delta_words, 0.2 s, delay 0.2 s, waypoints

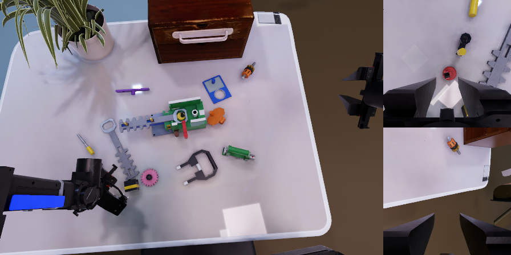R 390 496 263, -10 81 58, 0 -59 81, 39. L -315 712 25, -20 97 16, 62 0 78, 38. Camera 759, -2 95 30, 100 2 0

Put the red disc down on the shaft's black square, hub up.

R right 0 tipaway 0 close 1 L left 3 down 16 away 1 tipaway 0 close 1
